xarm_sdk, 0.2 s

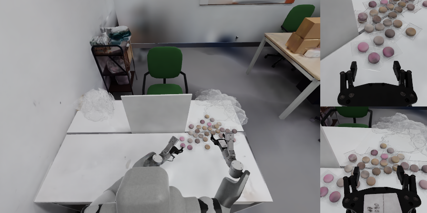R 422 -445 228, 96 0 -28, 1 -100 3, 70. L 415 -176 134, 64 -61 -47, -69 -72 0, 68. Camera -73 -46 1124, 66 -2 -75, -5 -100 -2
right.set_servo_cartesian([422.4, -444.8, 227.6, 174.7, -73.8, 5.6])
right.set_gripper_position(850)
left.set_servo_cartesian([415.1, -176.2, 134.2, -179.9, -62.1, -43.9])
left.set_gripper_position(834)

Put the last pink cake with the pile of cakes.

finish()
